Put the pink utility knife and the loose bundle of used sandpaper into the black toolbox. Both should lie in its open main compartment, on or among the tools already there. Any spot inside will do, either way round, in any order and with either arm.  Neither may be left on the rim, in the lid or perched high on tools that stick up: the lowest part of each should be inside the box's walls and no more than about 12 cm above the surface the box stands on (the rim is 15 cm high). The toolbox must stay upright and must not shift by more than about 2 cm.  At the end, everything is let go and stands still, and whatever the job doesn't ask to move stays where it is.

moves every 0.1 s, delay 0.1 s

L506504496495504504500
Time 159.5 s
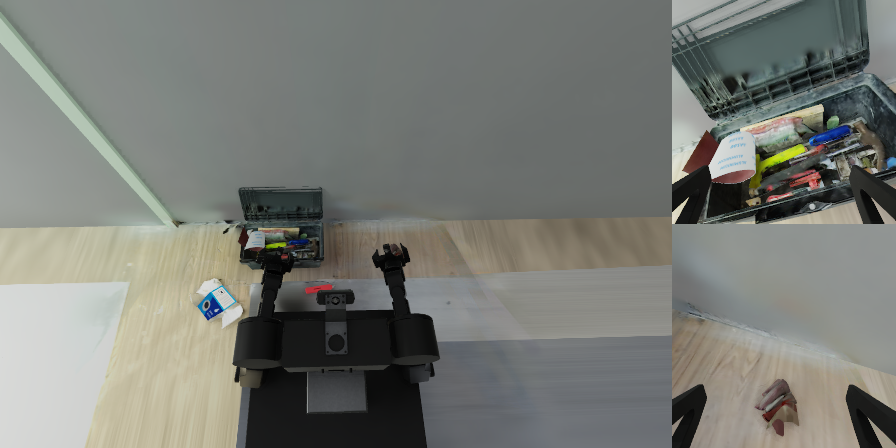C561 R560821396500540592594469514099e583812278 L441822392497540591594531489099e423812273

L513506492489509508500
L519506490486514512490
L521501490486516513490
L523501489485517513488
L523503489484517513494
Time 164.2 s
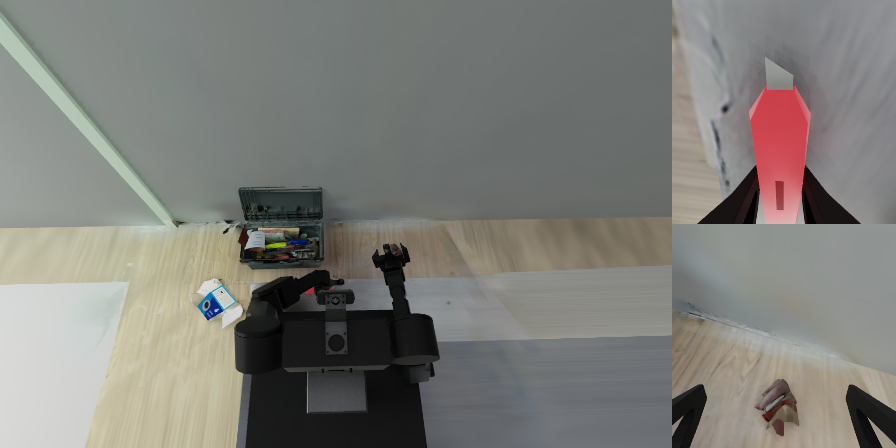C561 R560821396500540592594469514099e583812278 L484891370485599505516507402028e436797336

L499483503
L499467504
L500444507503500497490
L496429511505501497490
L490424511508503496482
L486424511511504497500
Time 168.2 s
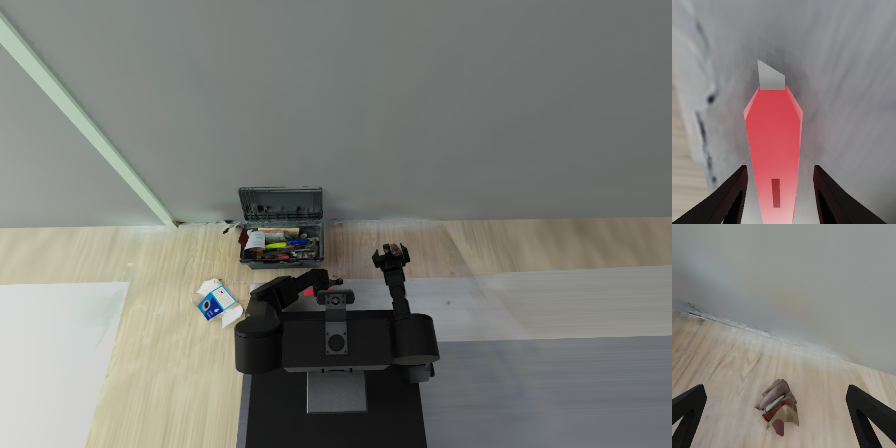C561 R560821396500540592594469514099e583812278 L483891368487599498520501402047e436797336

L499501502
L500499502500500500460
L500499502501500500460
L500499503501500500467
L500499502500500500472
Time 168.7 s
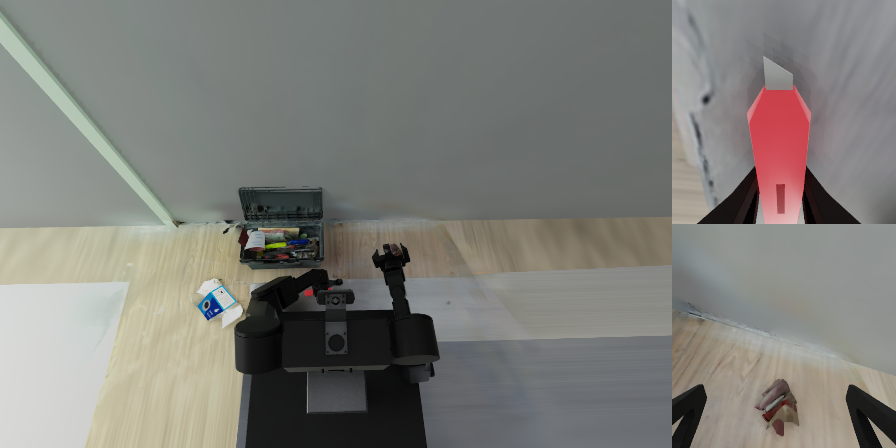C561 R560821396500540592594469514099e583812278 L483891368486599498520501402028e436797336

L500499502500500500472
L500499502501500500472
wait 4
L500483504
L499467507
L499444512502500498490
L494430517505500498490
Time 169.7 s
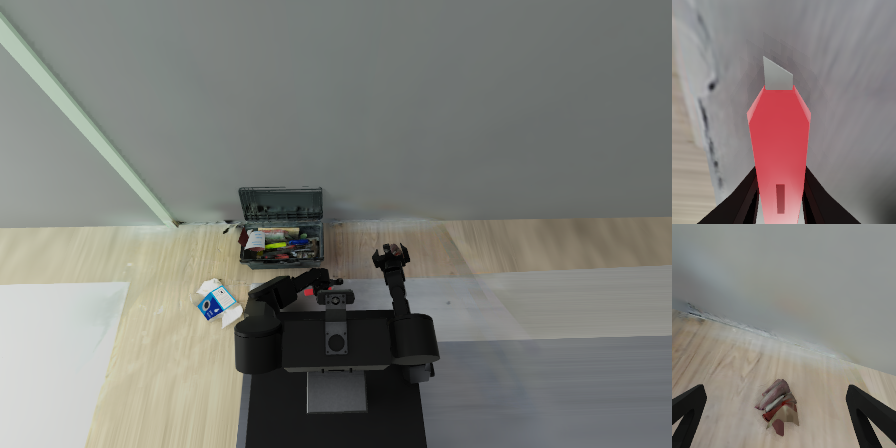C561 R560821396500540592594469514099e583812278 L482885367483599497519500402028e432796335

L491423515510502496490
L488422509512504496490
L477436520512505497490
L468449539513506497490
L458467558513503500490e470460519
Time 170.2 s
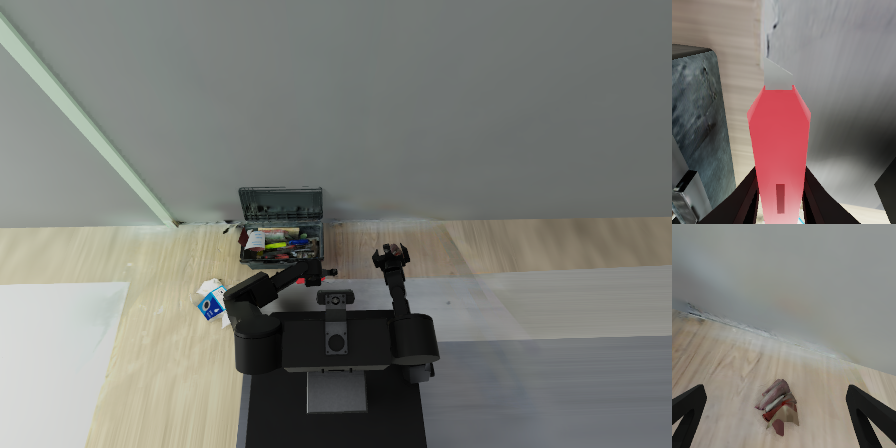C561 R560821396500540592594469514099e583812278 L474854373485598512512514402028e413788334

L451480564512501501490e476461519
L451492563509502503490
L450501559507501503490
L450503557507499504490
L452501554506499503490
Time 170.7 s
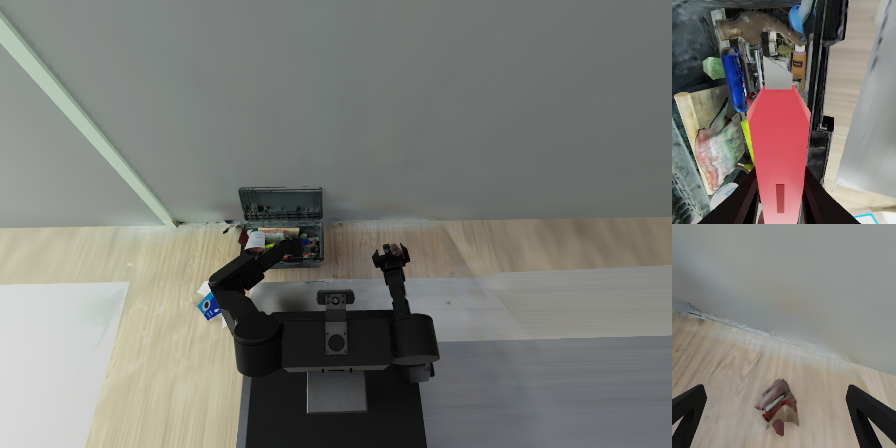C561 R560821396500540592594469514099e583812278 L455847402488594531505532405028e405773341

L461500541504499503490
L471499530503498503490
L486500515
L495499505
L502498502
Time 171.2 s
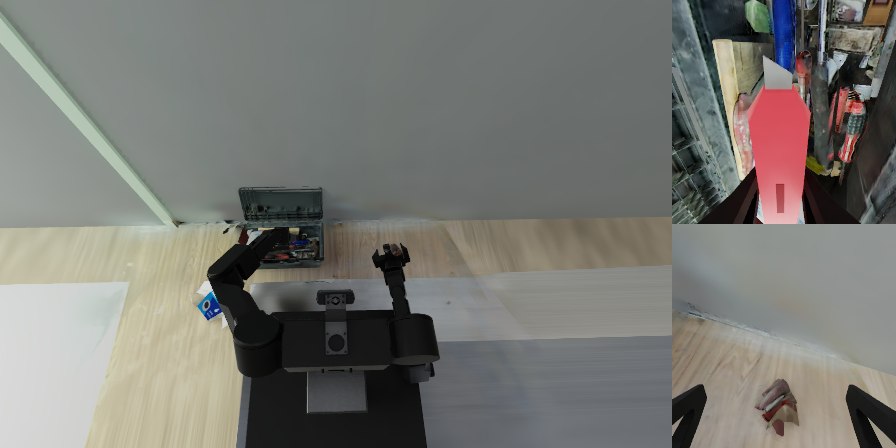C561 R560821396500540592594469514099e583812278 L440848416484592537504538407028e405767346

L503497502
L503497502
L503497502
L502497502
L501498502
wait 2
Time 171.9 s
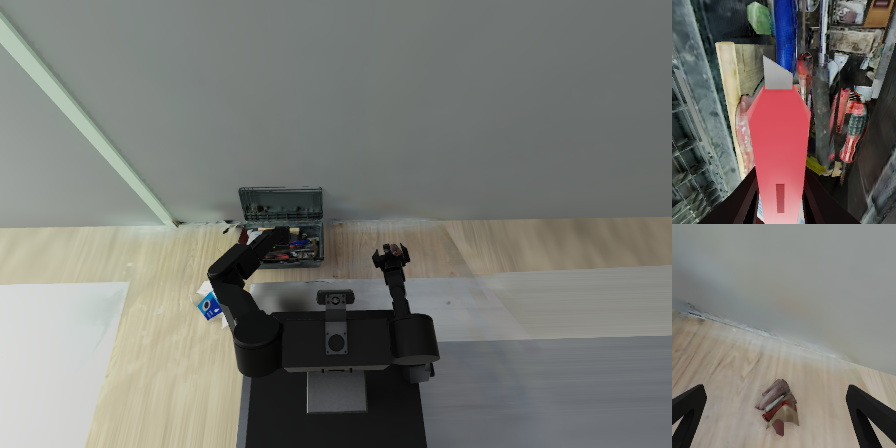C561 R560821396500540592594469514099e583812278 L441848416484592537504538408029e406767347

hold
L500512501
L499525503
L496543501
L494555498
L490558494497498502490
L488553495497497502490
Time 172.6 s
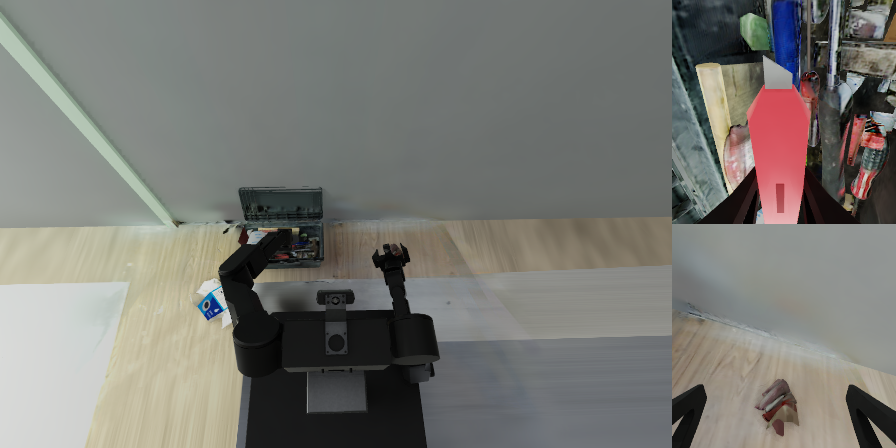C561 R560821396500540592594469514099e583812278 L443861420488591539503540408029e415771350

L486539499498497503490
L485530500499498503490
L487521499499499503490
L487516497498498503490
L491509497
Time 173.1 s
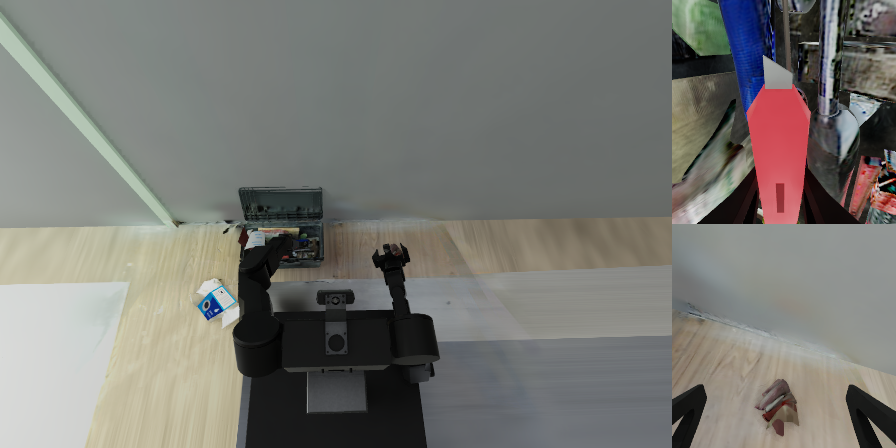C561 R560821396500540592594469514099e583812278 L441875421487592538504538408029e429775353

L493505497
L494503498
L495503498
L496503498
L498502498
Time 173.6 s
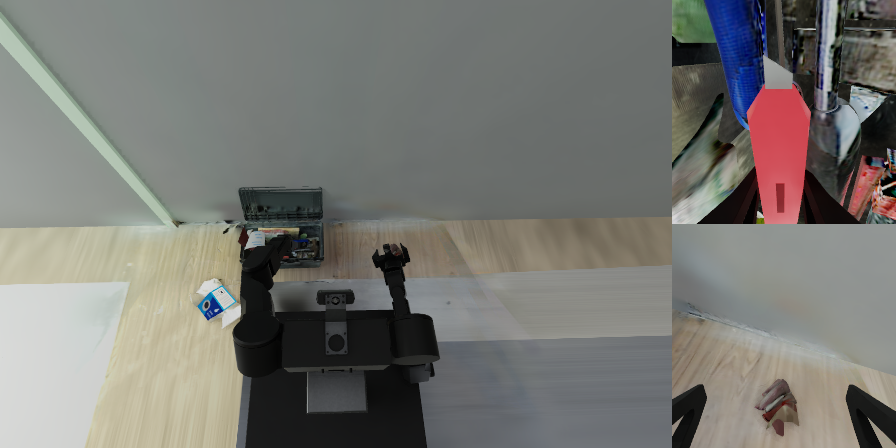C561 R560821396500540592594469514099e583812279 L439877421485592537504538407029e431776354

L499502498
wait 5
R506510505495498496477 L500501499500500500518
R512521509489496493477 L500501499500500500518
R524534518483495488460 L501487494500500500517
R529539524480493485462 L503473490
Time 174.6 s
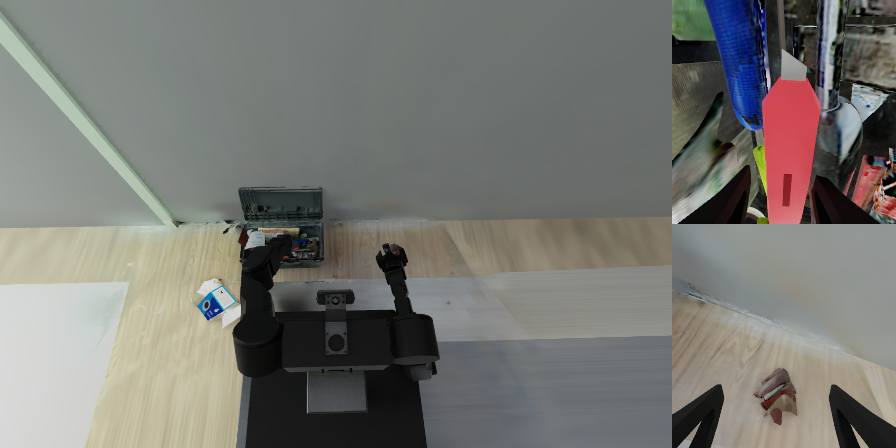C561 R562827397499550587591465521069e586811282 L439876421483591537504538408043e429775353

R528550526479492485460 L508453486501501496500
R529558525479493485468 L512439485502501497500
R527568521480494486480 L524435481501503493506
R525570520481495488492 L531436477500504490506
R523567516483497490500 L536450469496503486526
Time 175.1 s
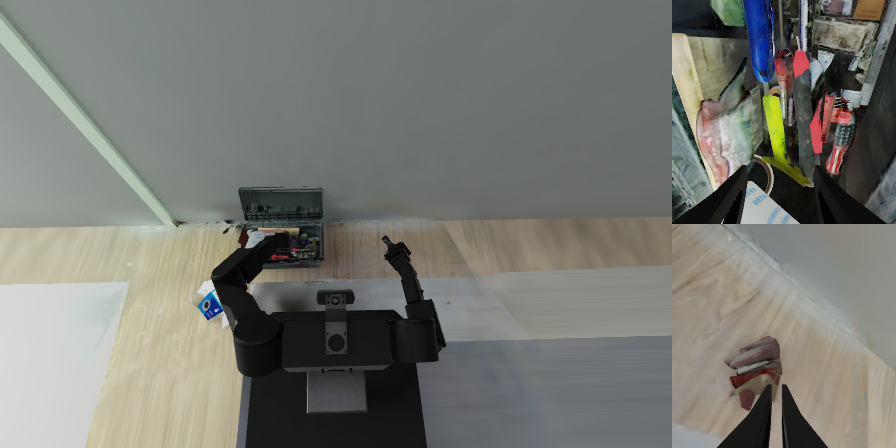C561 R572852410504574568577454545006e594805303 L441854412483592534506536407048e407771344

R522561514485498490500 L539462462493503481523
R514547508489498493500 L538477461492503481533e484511479
R503536504491498497500 L533483465492502482521e489513480
R497520501495499499500 L524489475494500486520
R497508501 L513490485497500492510
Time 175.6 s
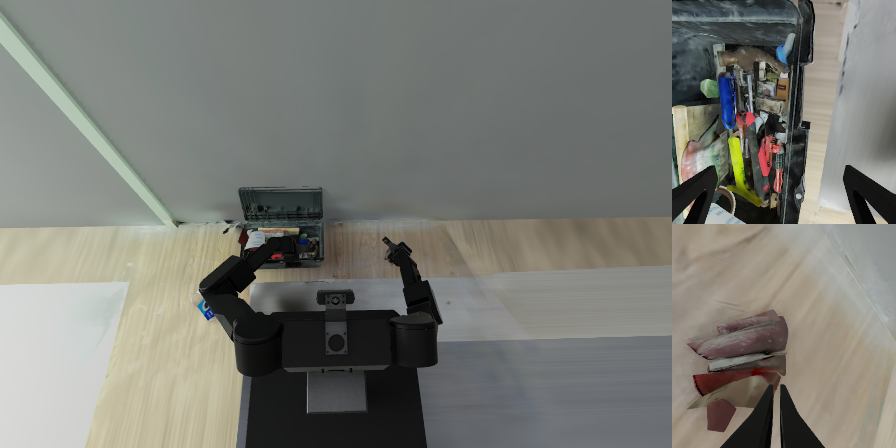C561 R581874415511583554569454556005e592800320 L460842394513597522511521403092e398773336

R497501502 L504492494498499495506
R496499503 L499495500
R496499503 L496496502
R496499503 L496496502
R496499503 L496496502
R496500502 L497496502
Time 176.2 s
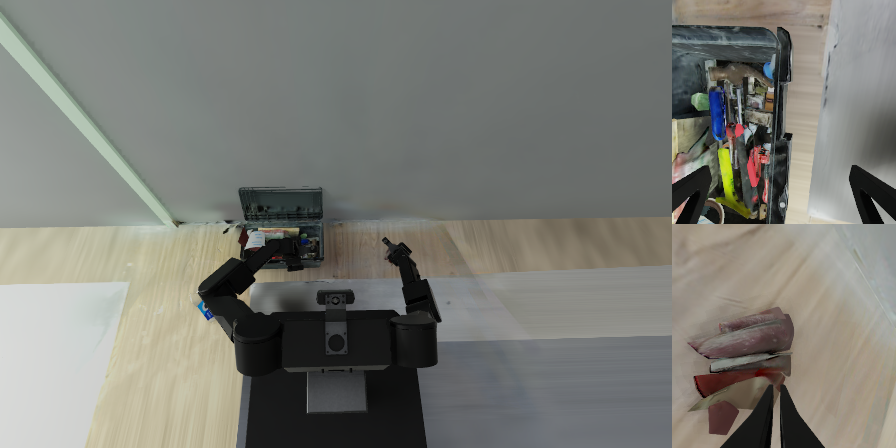C561 R580875415512584553569455557005e591800321 L463840391518596520512518402099e397774334

R498500500 L497497501
L499498500
hold
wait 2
R499508503502499500500
R498517507505499500500
